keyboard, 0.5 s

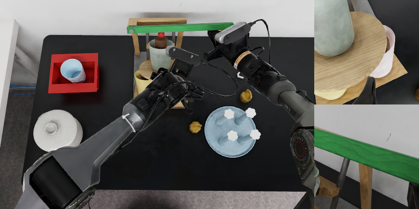R 165 633 411, -47 34 81, 86 -1 51, 0. L 66 645 254, 21 90 39, 91 -2 -42, 68. Camera 859, 0 96 28, 100 0 0

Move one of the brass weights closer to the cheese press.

R> d8 f4 s24 L> d21 f40 s39 k2 e9 j2 x8
